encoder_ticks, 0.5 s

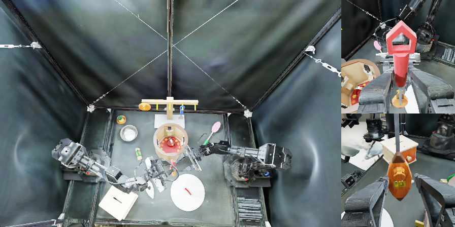R joints -20 -12 50 111 51 -131, -26 -62 233, -47 86 -19, 88 47 -1, 38. L joints -24 0 -5 62 59 -72, -46 -31 389, 46 -80 -37, -87 -50 0, 16. Camera -204 -17 1252, 44 0 -90, 3 -100 1
1825,1914,2617,3313,2625,554,38,1773,2051,1996,2755,2715,1232,16

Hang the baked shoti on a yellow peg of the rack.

1858,1937,2597,3343,2603,530,38,1773,2050,1997,2755,2715,1232,0
